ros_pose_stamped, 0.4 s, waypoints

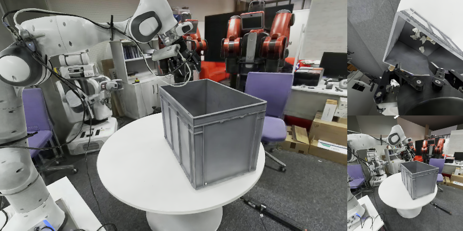R 686 -261 581, 44 -17 -88, 1 98 -19, 87. Camera 57 -757 742, 64 65 -41, 68 -73 -7
pose: {position: {x: 0.6857, y: -0.2608, z: 0.5809}, orientation: {x: -0.017, y: 0.969, z: -0.093, w: 0.227}}
gripper: {position: 0.0865}

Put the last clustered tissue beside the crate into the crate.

finished: true
